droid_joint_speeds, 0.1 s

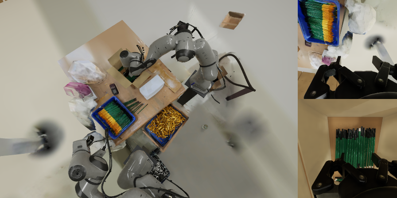R joints 29 38 4 -98 -3 135 38, 558 -110 52, -3 0 -100, 8 100 0, 79. L joints 4 -62 9 -160 2 125 7, 346 537 386, 45 -2 -89, -1 100 -3, 89. Camera 60 229 1330, 15 -19 -97, -78 -62 0

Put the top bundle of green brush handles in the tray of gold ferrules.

[0.00, 0.07, 0.00, 0.03, 0.00, 0.01, 0.00, 0.10, 0.00, 0.00, 0.00, 0.00, 0.00, 0.00, 0.00, 0.00]
